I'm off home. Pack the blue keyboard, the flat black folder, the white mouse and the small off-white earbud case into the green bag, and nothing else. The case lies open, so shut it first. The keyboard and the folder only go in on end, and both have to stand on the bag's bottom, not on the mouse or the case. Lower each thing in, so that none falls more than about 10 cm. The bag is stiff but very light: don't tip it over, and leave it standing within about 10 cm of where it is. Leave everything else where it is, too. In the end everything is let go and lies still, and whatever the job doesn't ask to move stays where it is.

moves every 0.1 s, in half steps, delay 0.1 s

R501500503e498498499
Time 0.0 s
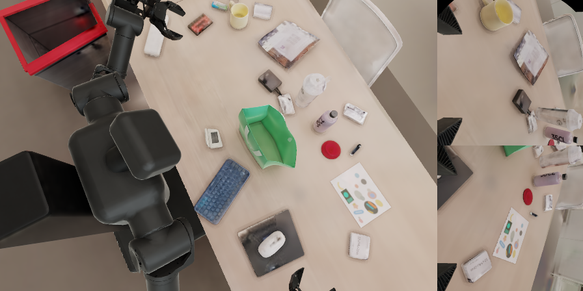C575 R589751204547558567584495445108e473725176 L471753448581558496493503400109e399740371

R503502506500504500500e496496495
R506506514500506500500e491490491
R504512522499508502500e489486487
R501520528496510503500e486482484
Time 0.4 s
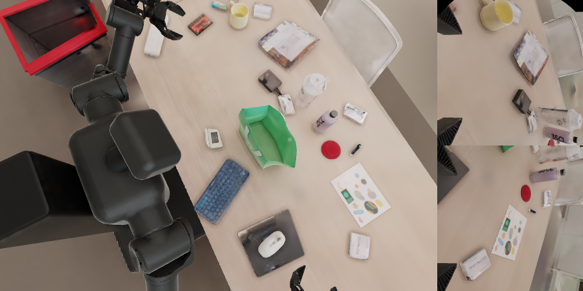C575 R591751206551557565581495441108e472723174 L471753448581558496493503400109e399740371

R495528534495510504500e483478482
R486538538495512509500e484474480
R477548540494512511500e482472479
R465558540492512514500e482470479
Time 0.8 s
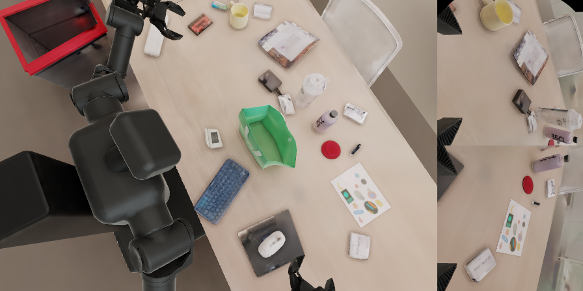C575 R590756212555560558575496434108e469720171 L471753448581558496493503400109e399740371

R451570537491512518500e485468478
R437574537488510518500e484466480
R425576530485508519500e485468481
R418572526484506521500e489470483
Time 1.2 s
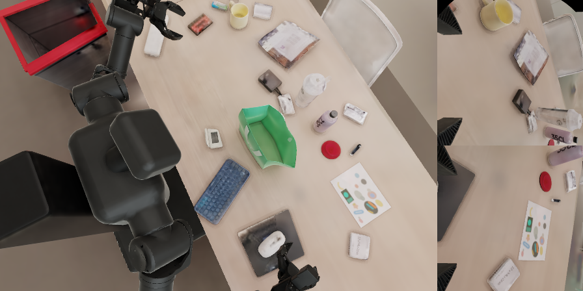C575 R579771220552571547567499426108e466713167 L471753448581558496493503400109e399740371

R416568521485506519500e491472486
R421558517486504518500e493476487
R426548510487502516500e494480490
R444532506490500510500e497484494
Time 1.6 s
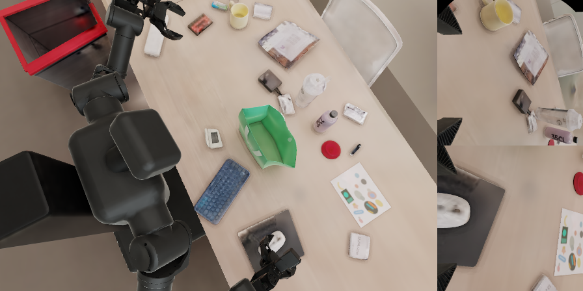C575 R564783223545582537564500423108e465708164 L471753448581558496493503400109e399740371

R464520503494498508500e498490495
R483510502e501496498
R496502503
hold
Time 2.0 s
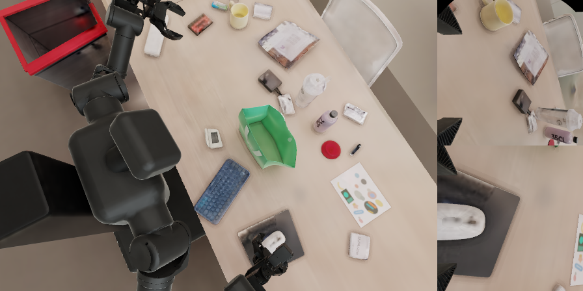C575 R560786223542584535564500423108e465707164 L471753448581558496493503400109e399740371

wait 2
R499520502500500500494
R500538500500500500494
R499554497502502501489
R499560497502502501492
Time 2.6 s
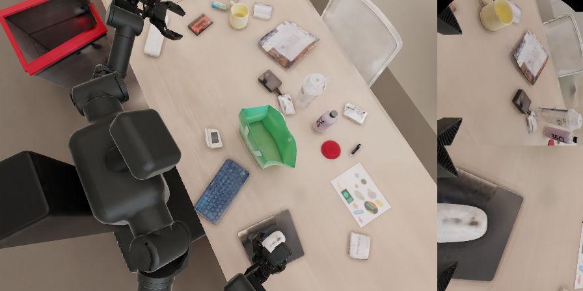C575 R560791224542584535564500423103e465707164 L471753448581558496493503400109e399740371

R496556498499500502490
R498548499499500502493
R502524501500500500460
R503508499500500500460
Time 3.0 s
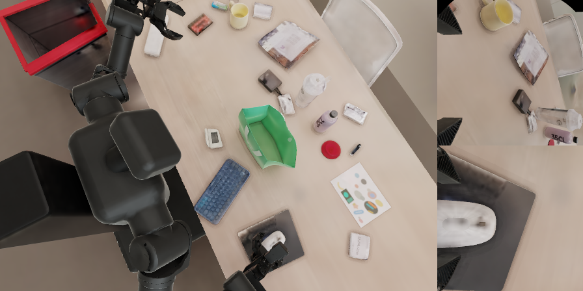C575 R559801223541584535564500423089e466710165 L471753448581558496493503400109e399740371

R505500498501500498460
R503500499501500498460
R499500497500500500460
R499502497500500500460
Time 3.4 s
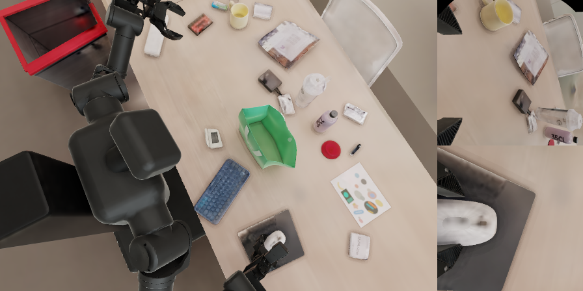C575 R560801223542584535564500423063e466710165 L471753448581558496493503400109e399740371

R501500498500500500460
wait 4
R500480500
R500460500
R499448540500488500490
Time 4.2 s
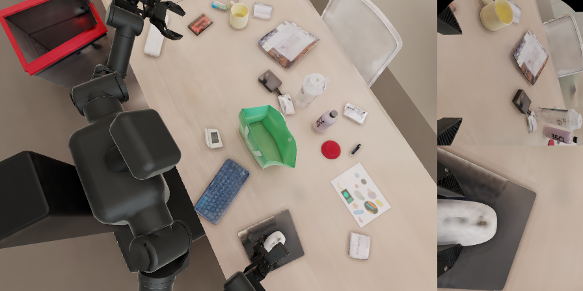C575 R559799223541584535564501423063e467709165 L471753448581558496493503400109e399740371

R493450576498476499490
R491464613499462497490
R485486630500456500490
R476498634502452501490
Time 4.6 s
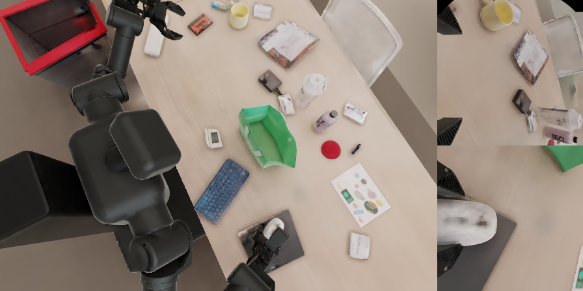C575 R557792239533585541578500437063e476707165 L471753448581558496493503400109e399740371

R474500633503452499490
R473510619501456498490
R473512610502458496490
R484526577502472496490
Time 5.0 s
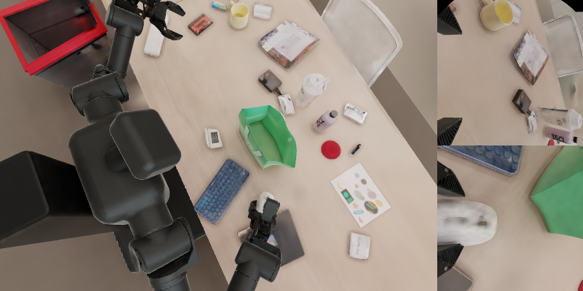C575 R549795267516585551595501469063e495707170 L471753448581558496493503400109e399740371

R493540546502486496490
R497542523503494499490
R497538510
R501520503500500500529
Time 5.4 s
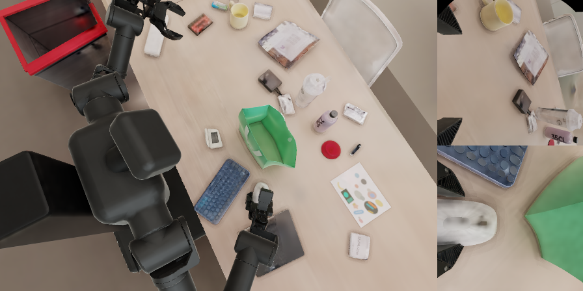C575 R548802272514584553597500475063e498713174 L471753448581558496493503400109e399740371

R499504502500500500529
R501498503500500500526
R501498503500500500511
R501498503
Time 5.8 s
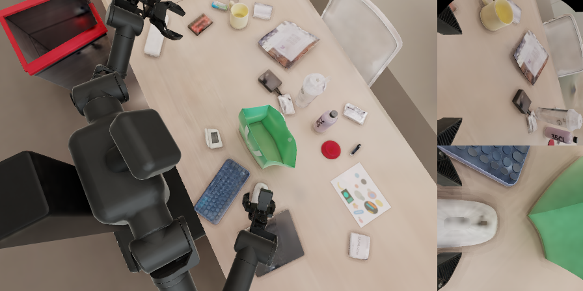C575 R549804272514584552597500475091e497714175 L471753448581558496493503400109e399740371

R500498504
hold
hold
hold
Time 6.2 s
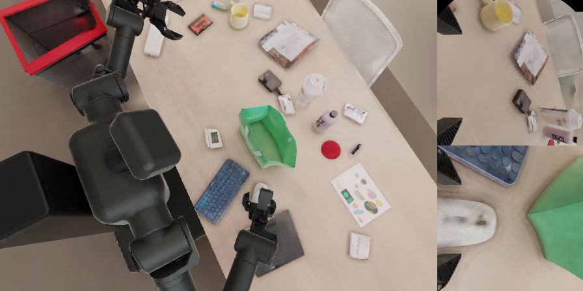C575 R549803273513584553597500475091e498713174 L471753448581558496493503400109e399740371

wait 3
R499476497
R498452495
R505426487
R501412485
R545426472500526500500
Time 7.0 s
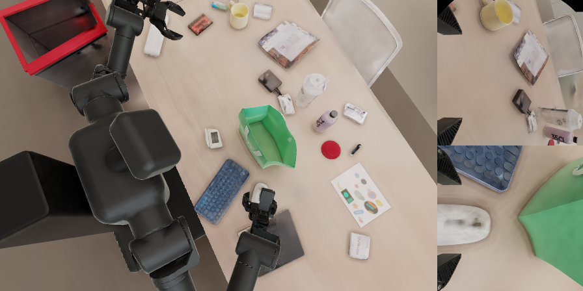C575 R548789272513584553597501475091e498710173 L471753448581558496493503400109e399740371

R586450458500552500500
R607486435499564502511
R614512418499568502511
R601520404496572503514
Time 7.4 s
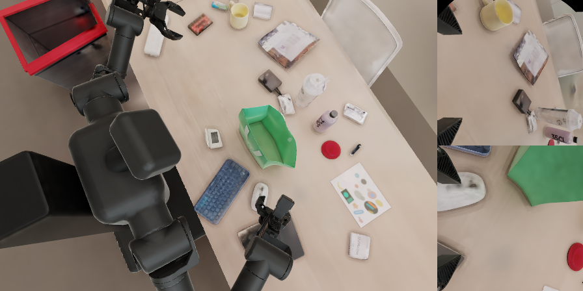C575 R564785261530585544581501442095e495714174 L471753448581558496493503400109e399740371

R586516403495572504509
R573514419496564507505
R564516432496554507500e520532543
R550518457499538506500e530504521
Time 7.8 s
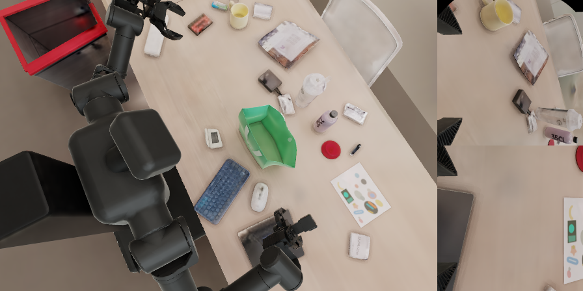C575 R580790242543588521544500410107e493728184 L471753448581558496493503400109e399740371

R539524466496524507500
R520514484497512505500
R508504498
hold
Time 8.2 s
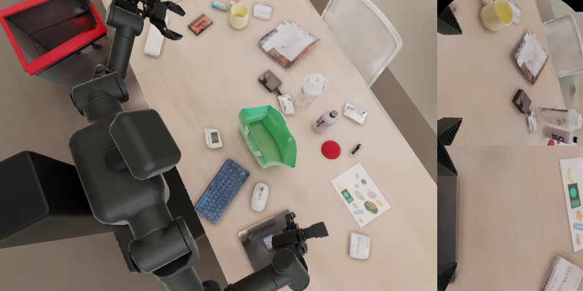C575 R587793236542590513530500405107e497729188 L471753448581558496493503400109e399740371

hold
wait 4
R513518505499500506500
R525536509497500510500
R535554512496500512500
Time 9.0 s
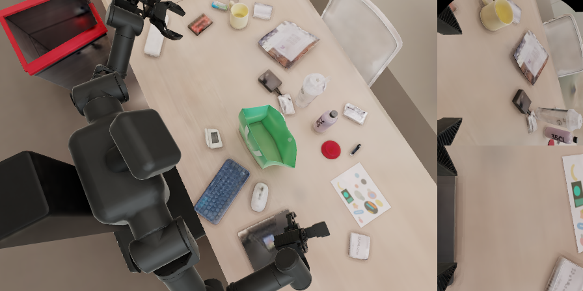C575 R588796237539591512530500405107e500728190 L471753448581558496493503400109e399740371

R535570514497500514500e562482538
R521560511498500508500e541486522
R511544497
R496530495
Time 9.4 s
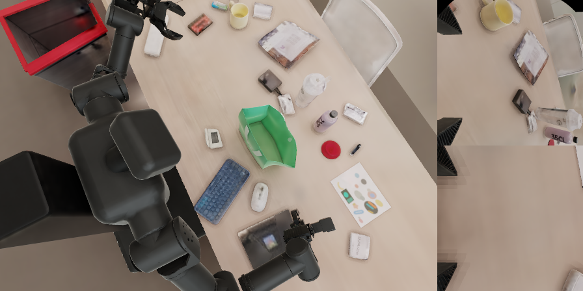C575 R594809239533594511530500405107e508727195 L471753448581558496493503400109e399740371

R491518495
R480510491
R466506487
R454504471498508504500
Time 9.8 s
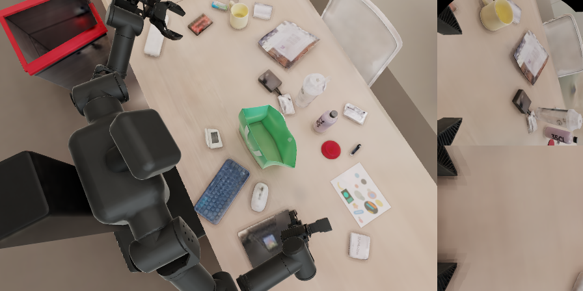C575 R591811238533594511530500404107e506728194 L471753448581558496493503400109e399740371

R449506459496516507500
R439506456498518508500
R432506457501516507500
R423508461498510508500
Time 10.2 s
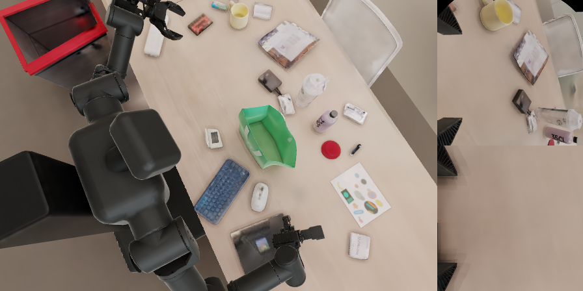C575 R582811231531595506519500402107e498729190 L471753448581558496493503400109e399740371

R420506464498506508500
R416506475500500509500
R413506476497496510500
R413506485497488510500
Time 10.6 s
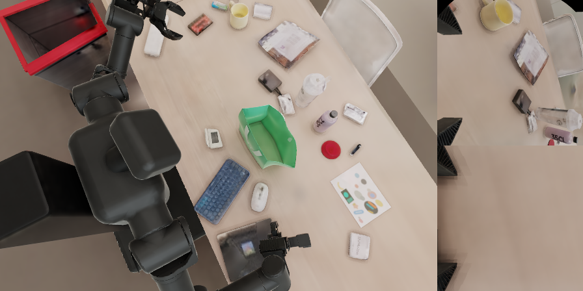C575 R564811225525597505517500401107e486729183 L471753448581558496493503400109e399740371

R413506490498482508500
R425504492496482507500
R437506491496482507500
R468492496498490504500e494474477
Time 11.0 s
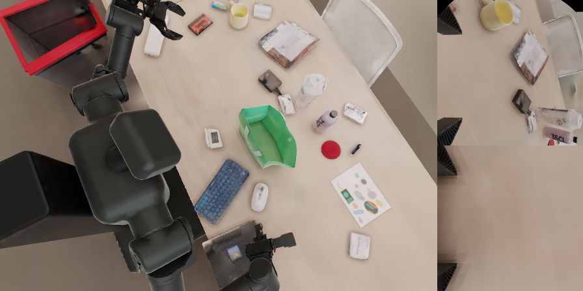C575 R551812224521598507529500404108e480726178 L471753448581558496493503400109e399740371

R488480496e506476480
R504474497
R507474499
R505484498
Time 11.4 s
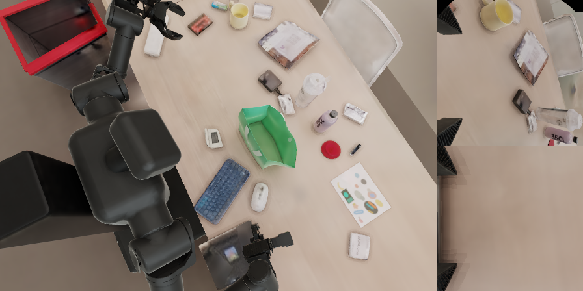C575 R549808224519598506529500404108e480723175 L471753448581558496493503400109e399740371

R504492500
hold
hold
hold
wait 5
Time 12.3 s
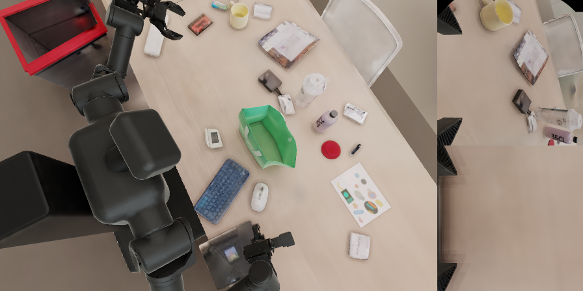C575 R550807224520598506530500405108e481722175 L471753448581558496493503400109e399740371

R500476500
R500452500
R494440540502490496500
R486436581504480493500
R475450618507472490489e531496505
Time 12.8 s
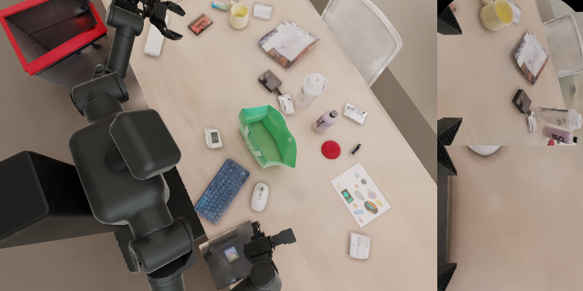C575 R549797229521598508534500406108e483721174 L471753448581558496493503400109e399740371

R471468634508468489489e535508519
R459478639510466490481
R461480640512468486486
R456480642512468486482
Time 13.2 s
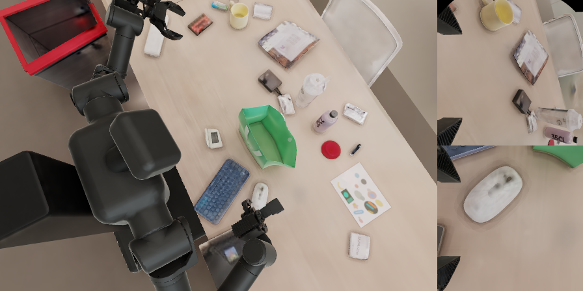C575 R542790256526595518554501416093e489724179 L471753448581558496493503400109e399740371

R450480644514468487487
R453480643514468487486
R450482644514470487491
R459490632514474487495
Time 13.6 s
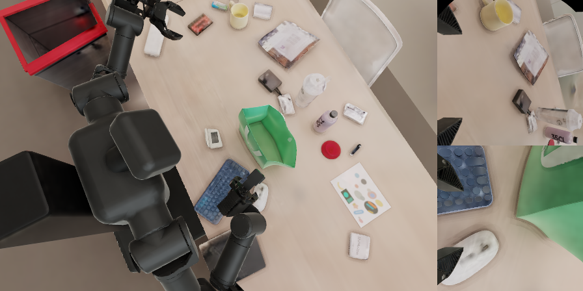C575 R533787284530590532571501430075e493734191 L471753448581558496493503400109e399740371

R464500622512476490500e520528568
R475504589508482493500e524514549
R486506560503488495500
R493506530
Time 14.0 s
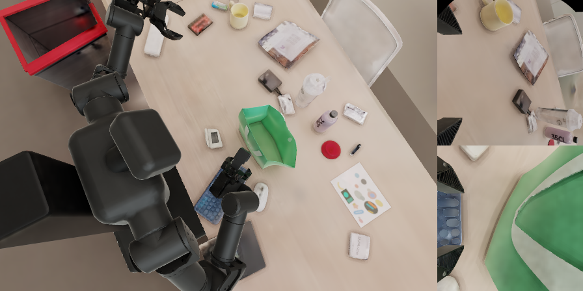C575 R527787306530585543582500442072e496739204 L471753448581558496493503400109e399740371

R498502512
hold
hold
hold
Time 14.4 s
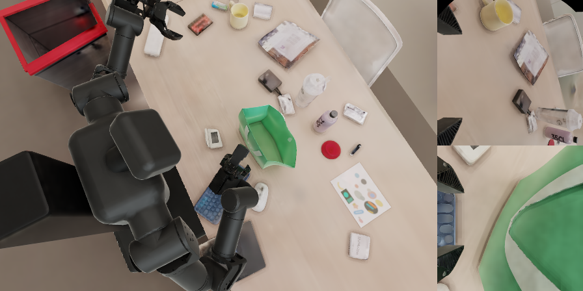C575 R527787307530585543582500443072e496740207 L471753448581558496493503400109e399740371

R507518513
R517534523
R518554530
R520568531
R505568516
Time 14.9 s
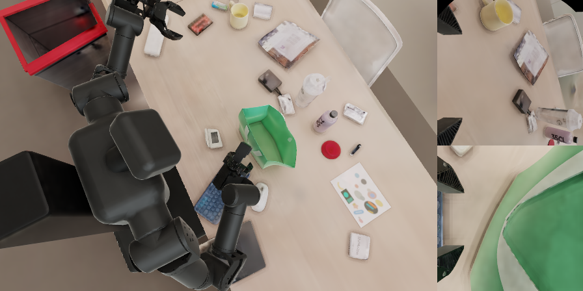C575 R531795312531585543582499443072e497741209 L471753448581558496493503400109e399740371

R496560500
R484538483
R478520470
R477508454492508507500
